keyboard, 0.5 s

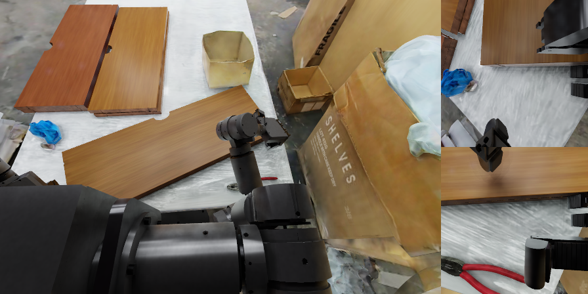R 185 691 383, -34 94 4, -92 -34 17, 123, tips -61 -29 152, -100 -165 147, -80 -192 142, -6 -90 64. L -614 667 150, -54 66 53, 66 72 -22, 121, tips -61 50 146, -93 189 127, -67 208 124, -11 105 33. Camera 758, 2 90 44, 100 -2 0

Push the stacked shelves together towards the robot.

R> d16 w14 q1 L> d20 r1 w2 q1 z3 middle -1 1 0
